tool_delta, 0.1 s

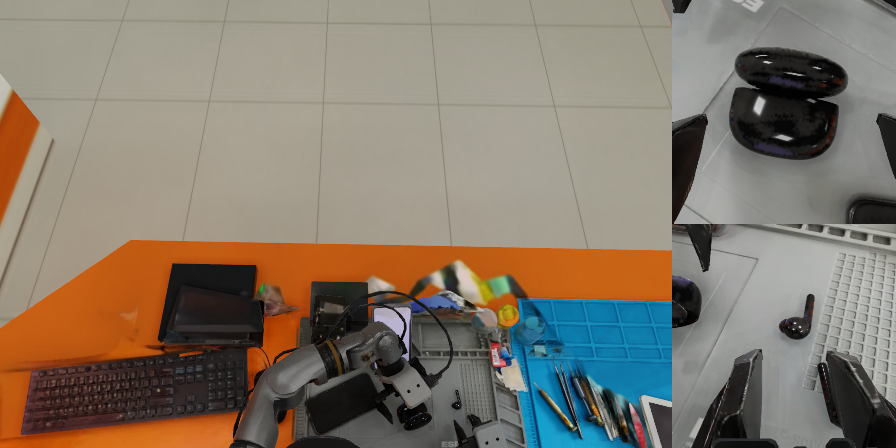R 243 1033 118, -24 57 79, 96 1 29, 32. L 133 1025 147, 35 74 -57, -84 -1 -54, 82. Camera 1066, -1 88 47, 100 1 0

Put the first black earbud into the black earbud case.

R500501509500500500499 L498498505501500500500
